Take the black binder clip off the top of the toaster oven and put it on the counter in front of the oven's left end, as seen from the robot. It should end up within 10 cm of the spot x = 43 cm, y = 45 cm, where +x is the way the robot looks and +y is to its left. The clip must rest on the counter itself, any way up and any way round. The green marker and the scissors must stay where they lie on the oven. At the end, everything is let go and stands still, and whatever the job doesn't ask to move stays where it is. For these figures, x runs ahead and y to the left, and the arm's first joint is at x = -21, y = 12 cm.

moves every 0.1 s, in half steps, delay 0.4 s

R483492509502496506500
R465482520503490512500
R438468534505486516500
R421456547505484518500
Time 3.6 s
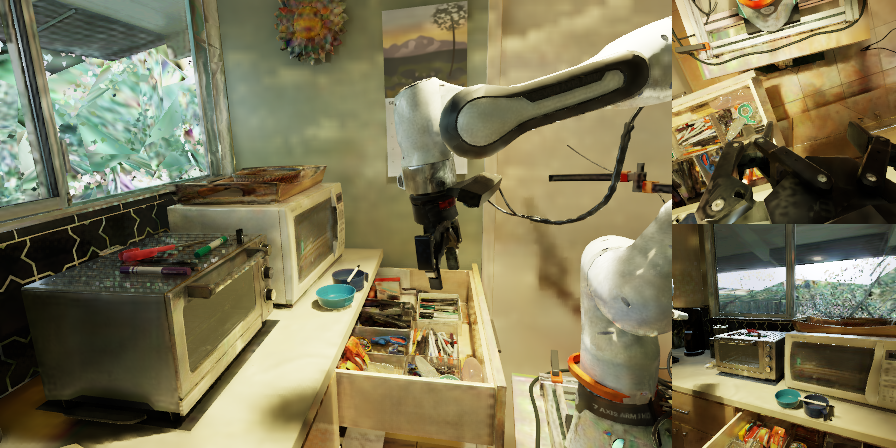C513 R544576426515599499444508417088e648499391

R400444561505484518500
R385436572505482518500
R367432583505482516500
R354428592505482516500
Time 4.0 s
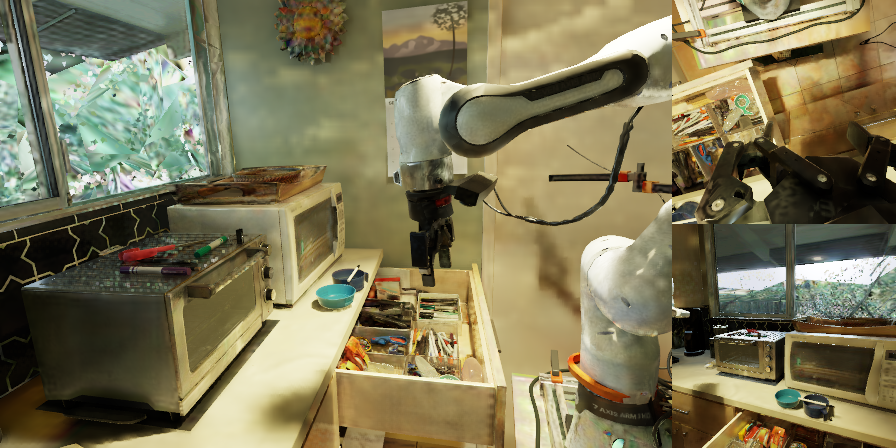C513 R539574428510600501447506416088e647498391

R342428597505482514469
R334430601505482514469
R331436604507482514473
R327440606507482514483
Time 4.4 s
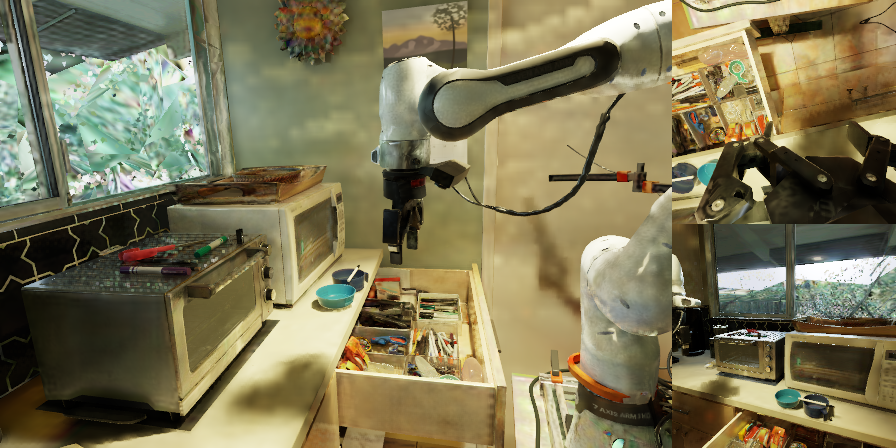C513 R524566436498600504453502412088e639494395

R327446608507482514493
R325450608507484516500
R323458606507484516500
R323464604507482516500
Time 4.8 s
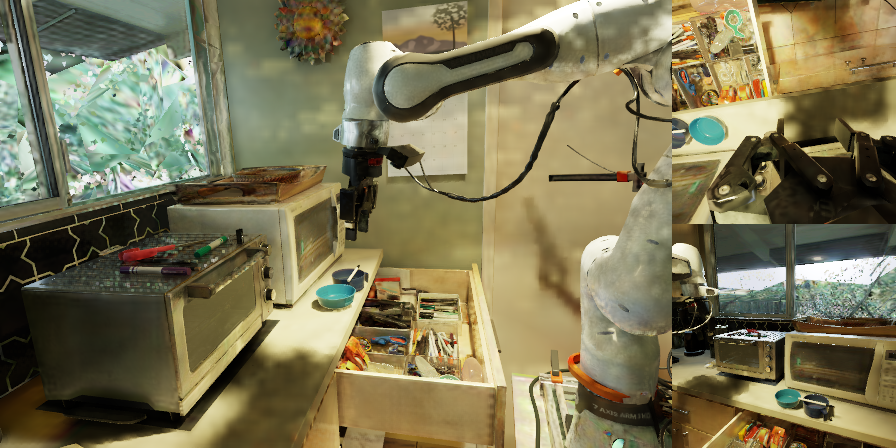C513 R502556448488599505460500408060e623490403

R328474598505482518500
R334480591503482518500
R351488582501484518500
R365492575501486516500
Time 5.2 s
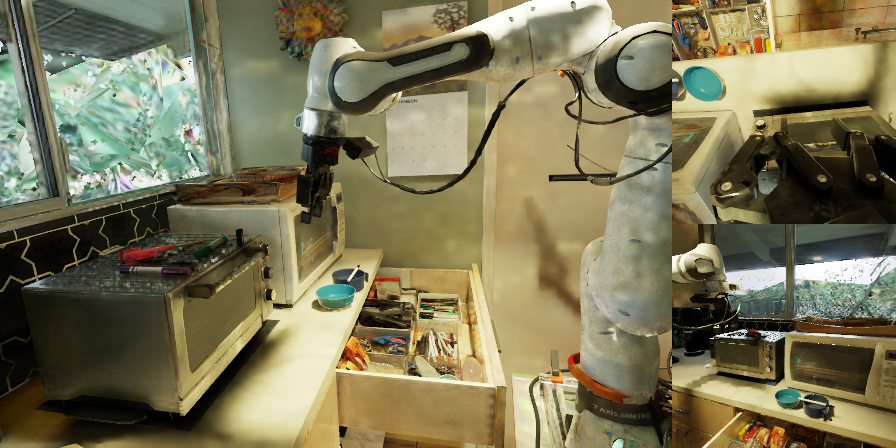C513 R479550463479597508467501406057e604489411

R386494564501490510500
R402494557501492508500
R421494543498494504500
R438494534
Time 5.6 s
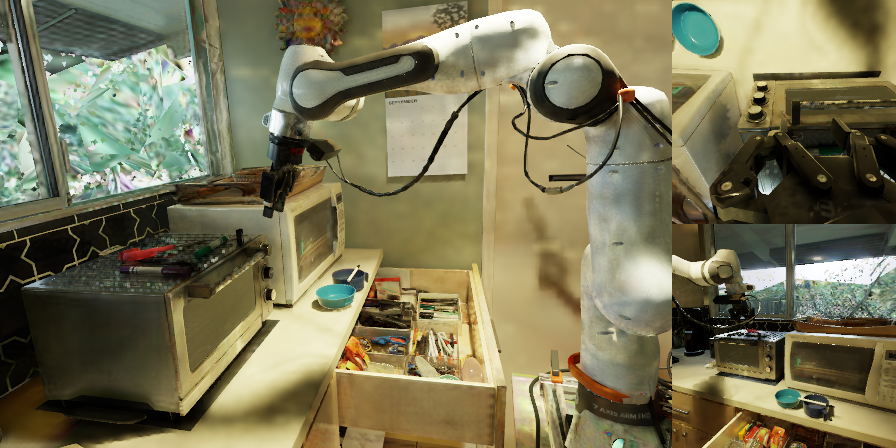C513 R458549474471595509474501404057e587493419

R459492523
R477488514
R486486507
R494486502
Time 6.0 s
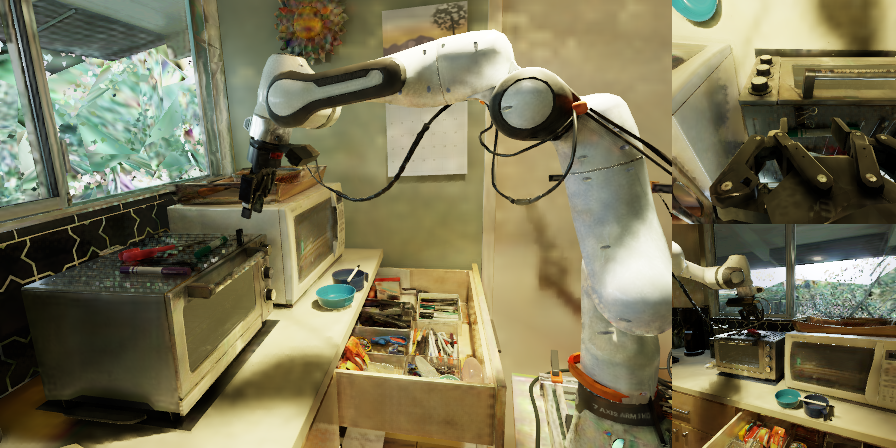C513 R445550482467594509476501403057e575499424

R496488502
R498490502
R498492502
R498496504
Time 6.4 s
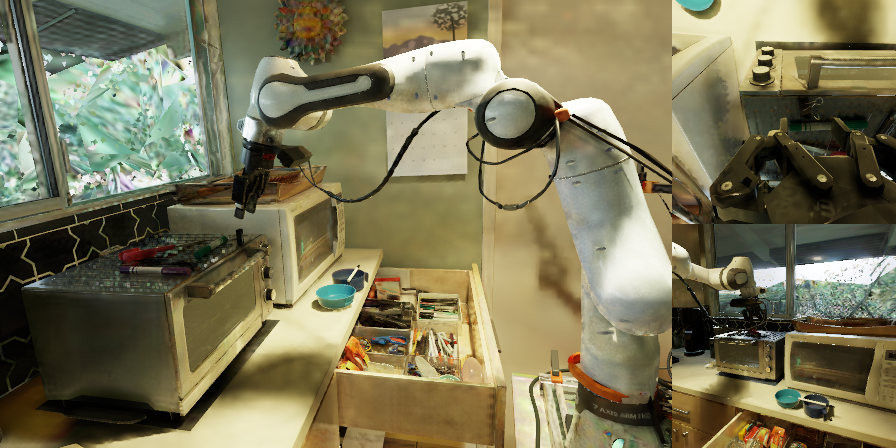C513 R441550484467594509476501403057e571502426

hold
hold
hold
hold
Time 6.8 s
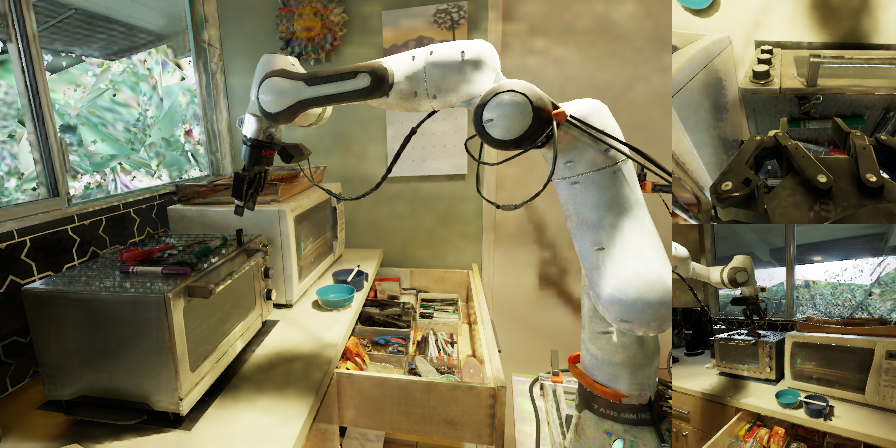C513 R441549484467594508478500403057e571502427

hold
hold
R496512498
R490524497500502500500
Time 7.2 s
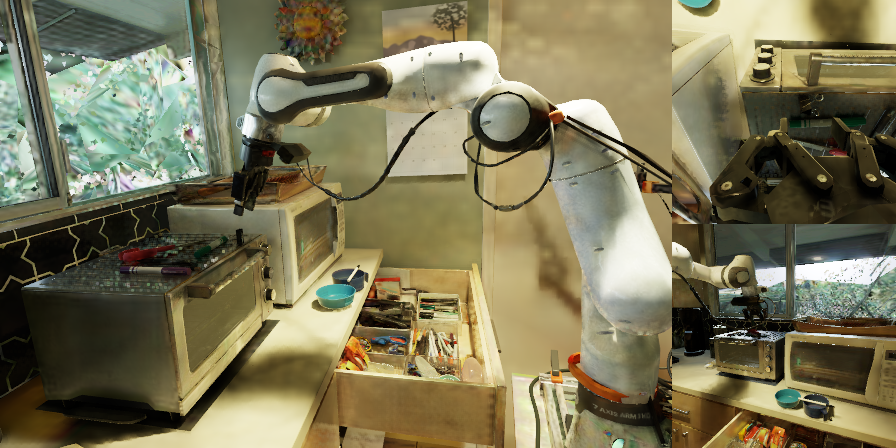C513 R441549484467594507478500402057e570503427

R484538497
R478550497502504502500
R476550500
R478548499502506504500
R484538499502506502500
R488528497502506502500
R492516497502506504460
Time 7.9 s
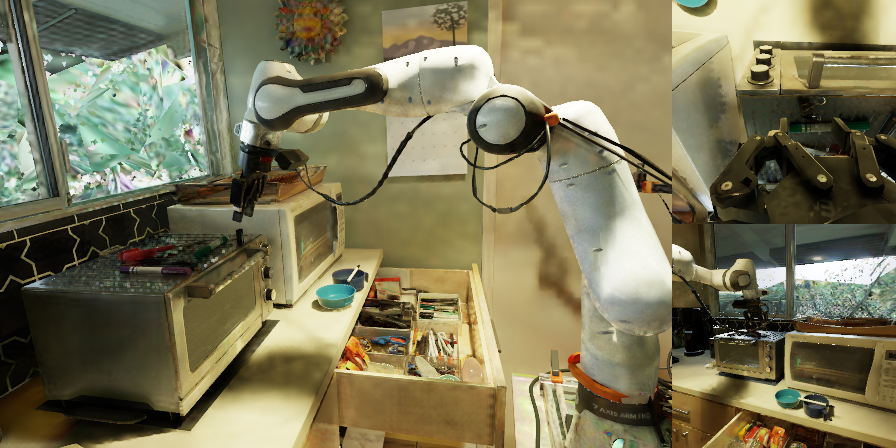C513 R439553484468594507478500402057e569504428

R494508494502506504460
R496504494502506504460
R498504494502506502460
R498504494502504502466
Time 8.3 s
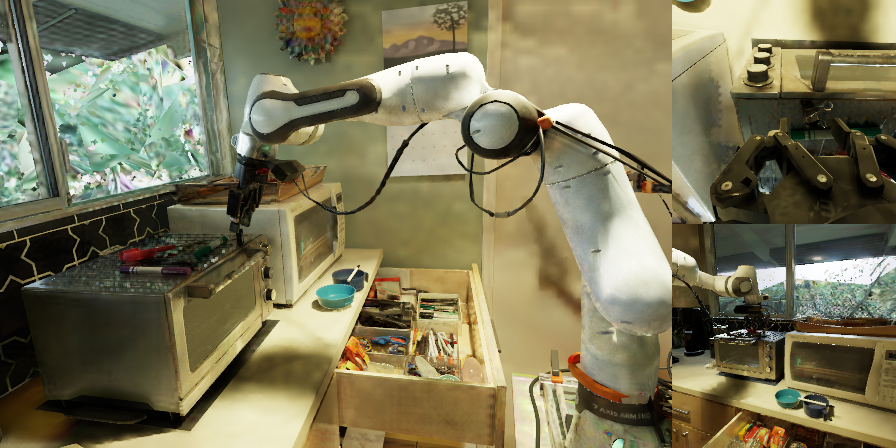C513 R437559485468595507478500402055e567506429

R498504494502504502476
R500504496502504502484
R504504498502504502484
R508506497502502500484
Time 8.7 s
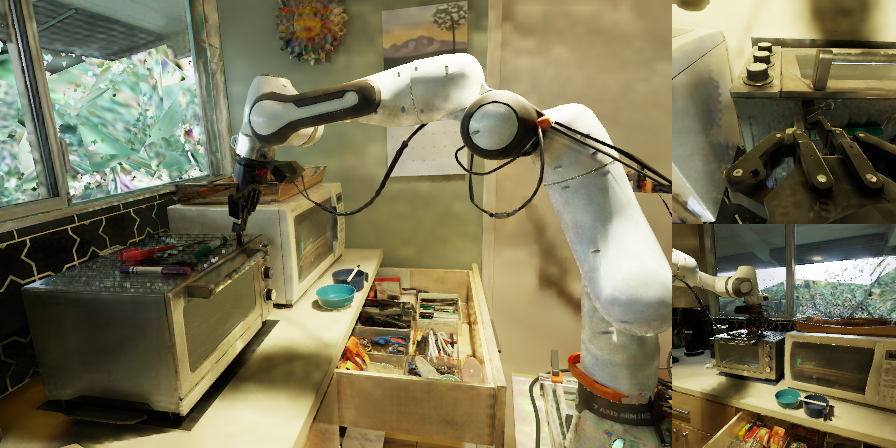C513 R437559485468594507478500403020e566506429

R510506499
R510506499
R510506499
R508506501
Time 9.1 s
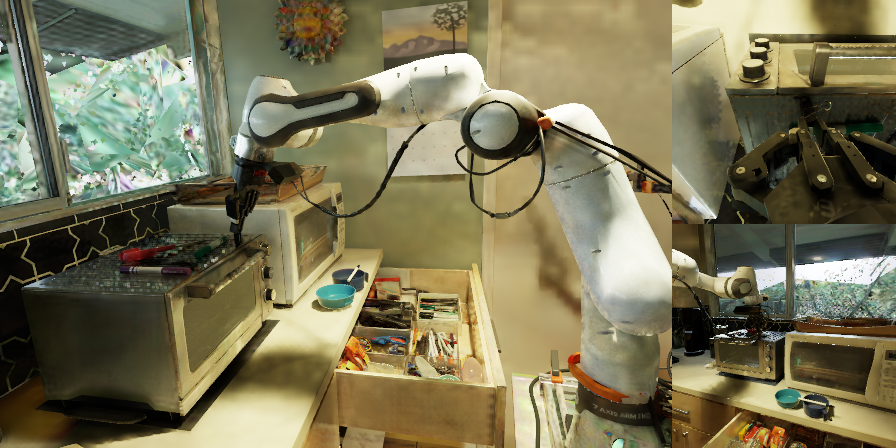C513 R435559484466594508476499403016e566506428

R506486500
R504466500
R507446489
R511424479
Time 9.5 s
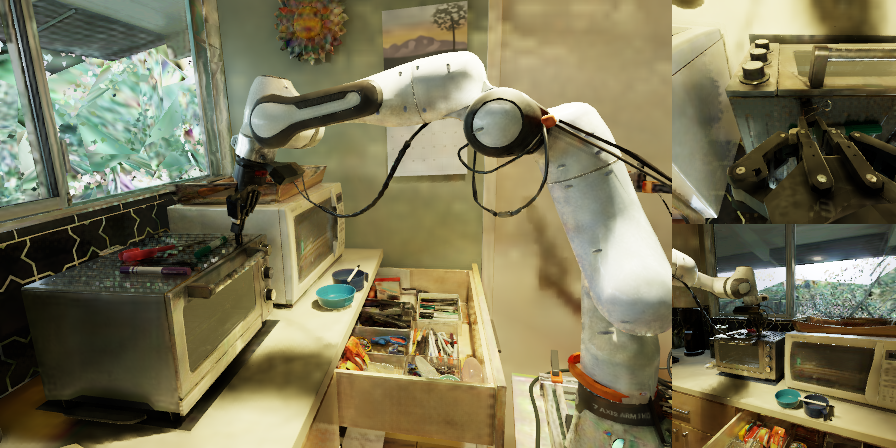C513 R436559484466594508476500403016e567505428

R508420473
R506426472
R503446482
R497464492
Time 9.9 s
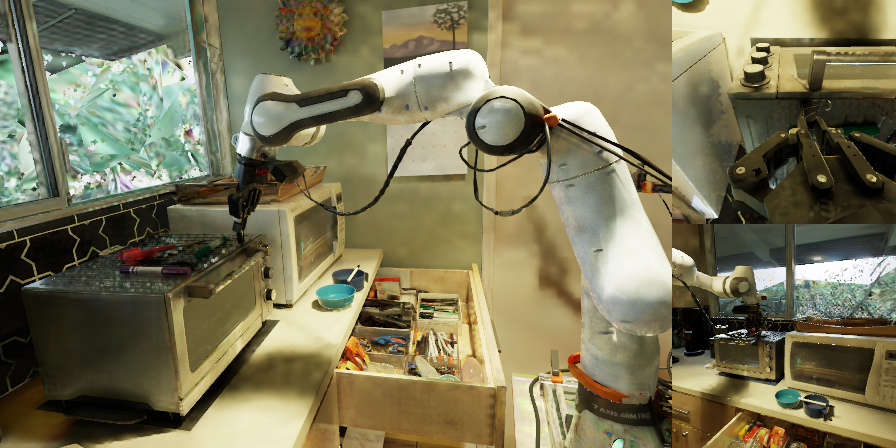C513 R437557483467594509476500403016e568504427

R494478500
R494482504
R492482505
R492482505
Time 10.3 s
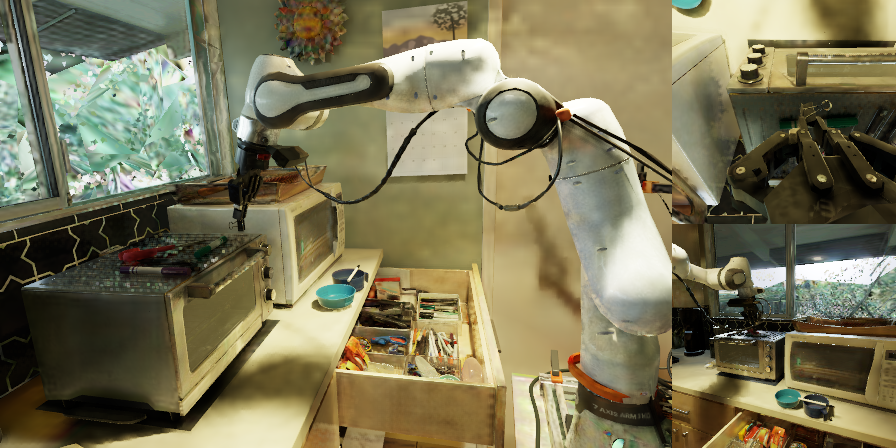C513 R439550479467594509476500403016e571502425

R492482505
R490486505
R490492505
R490500505
R492504505
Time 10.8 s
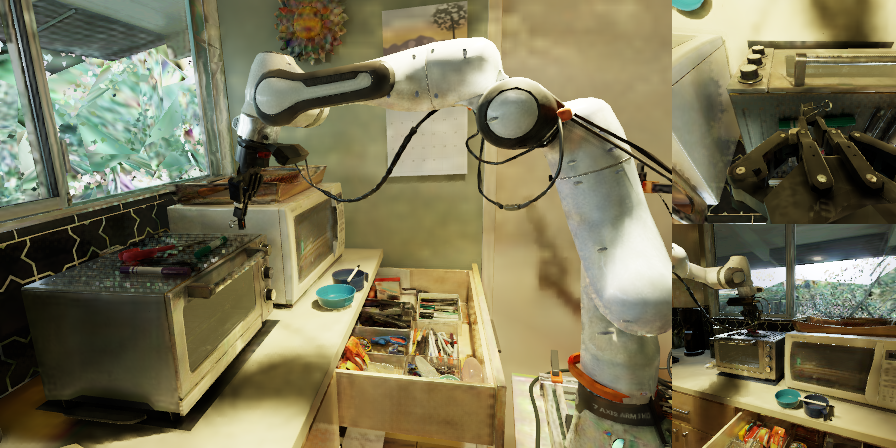C513 R440549479467594509476500403016e571502425

R496504502
hold
hold
R502496498
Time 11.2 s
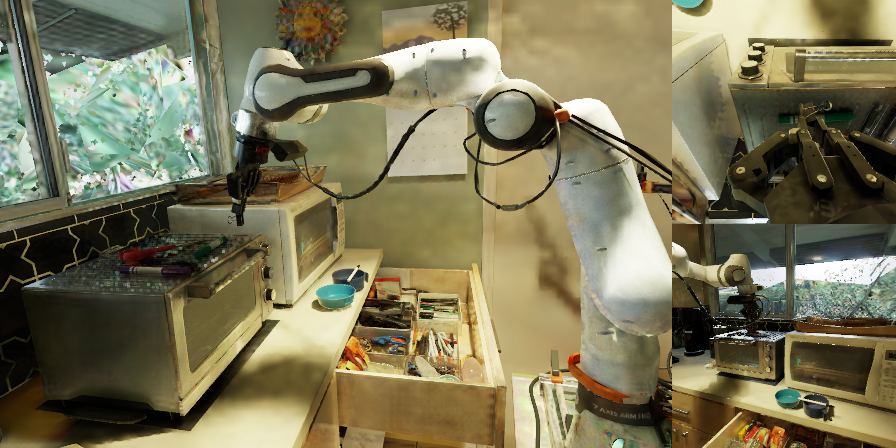C513 R439547479467594509476500403016e570502426

R504496498
R504498498
R504500498
R504500498
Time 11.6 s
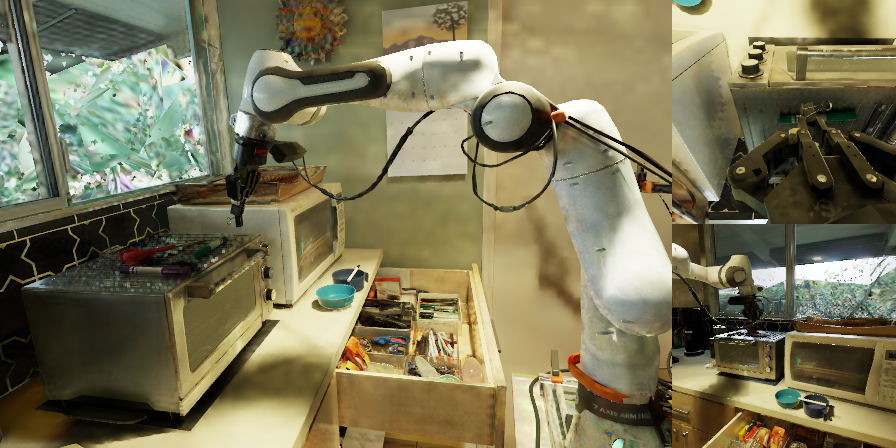C513 R438547480467594509476501403016e569503426

R504500498
R504500498
R504500498
R504500498
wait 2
R505500478
R505500458500496500490
R507500431
R510500413500494500490
R513500395
R514502383502496500490
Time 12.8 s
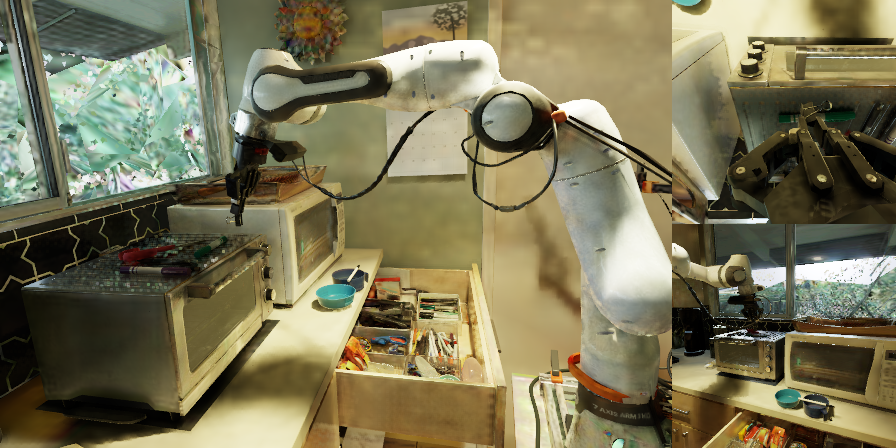C513 R438547479467594508476500403016e570503426

R515502369504496502490
R515502359504496504490
R516504347504496504490
R517506338504496504490
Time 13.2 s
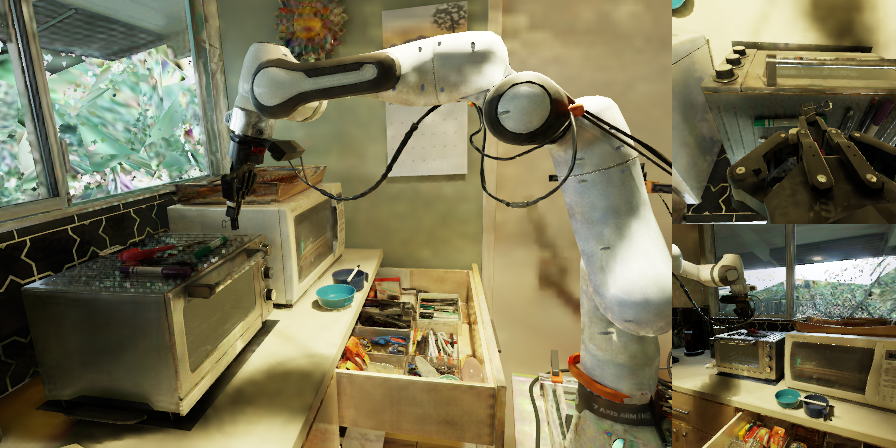C513 R439546466468594505480499402016e573500422

R517514336504496504490
R515524337504496504490
R512544343502496504490
R506562349
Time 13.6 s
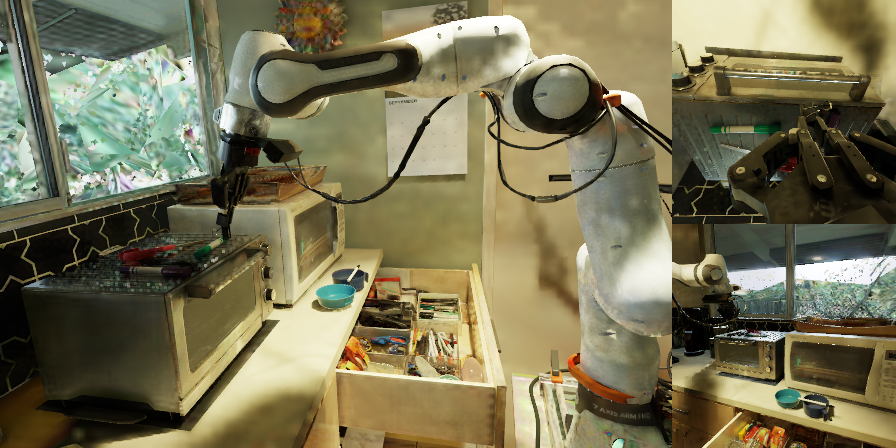C513 R440546443468595505483499401016e579496416

R499590366502496504490
R494612380502496504490
R488636405502496506490
R481652423500496506490
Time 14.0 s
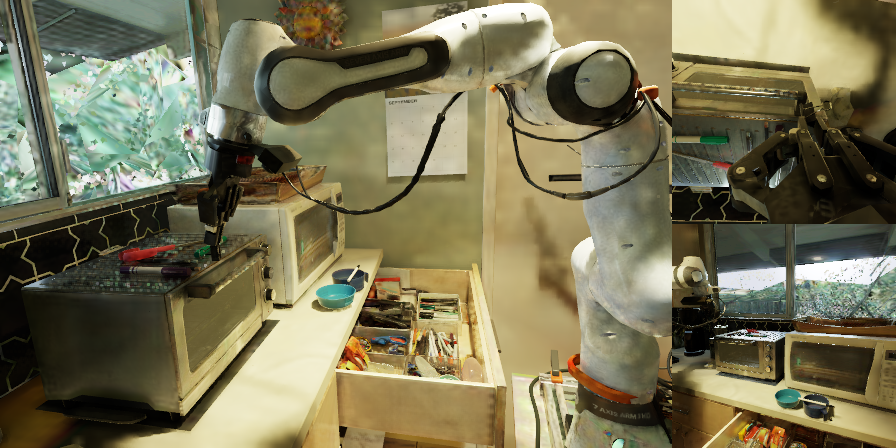C513 R442549416468595504486500401016e583494410

R474666448
R470674464
R467668482
R465660490
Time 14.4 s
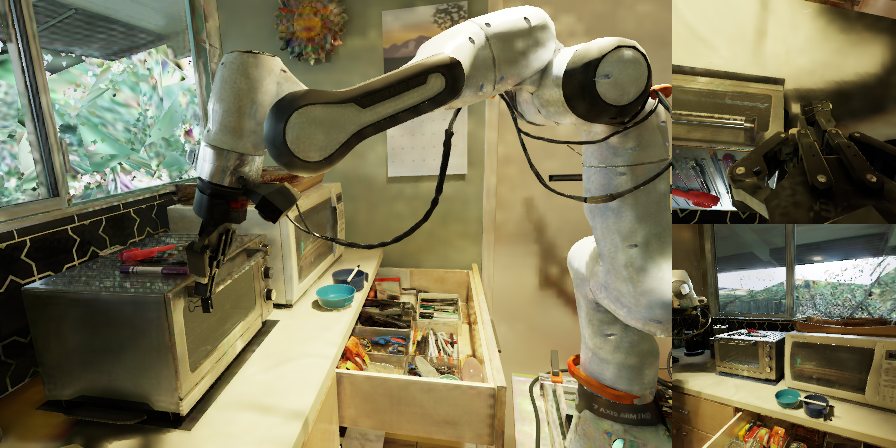C513 R443565396468595504489500401016e583494407

R466642494
R466628496
R468610498
R470598498
